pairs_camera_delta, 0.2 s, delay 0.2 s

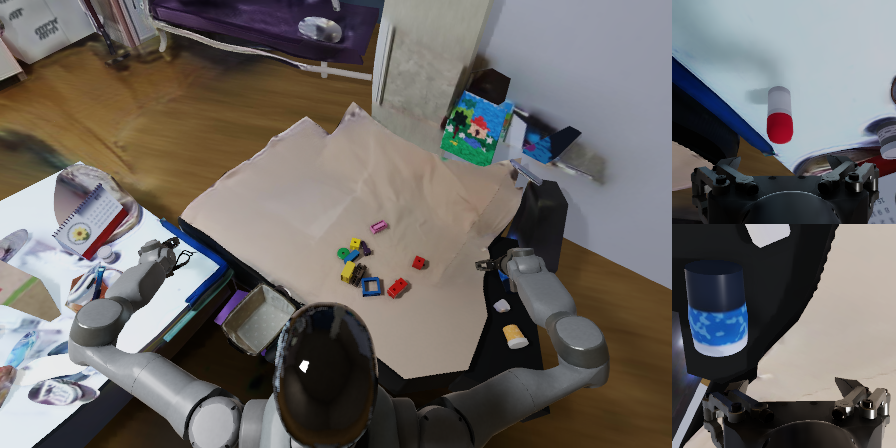R 572 141 1416, 3 3 100, -98 18 2, 96. L -667 77 1431, -40 -13 91, -87 37 -33, 95. Camera 1265, 0 -57 -82

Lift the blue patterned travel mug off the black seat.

R: position x=+104 y=+61 z=-9 rotation rx=-3.3 ry=+6.4 rz=+3.7 grip=-1 | L: position x=+0 y=+0 z=+0 rotation rx=+0.0 ry=+0.1 rz=+0.0 grip=+1
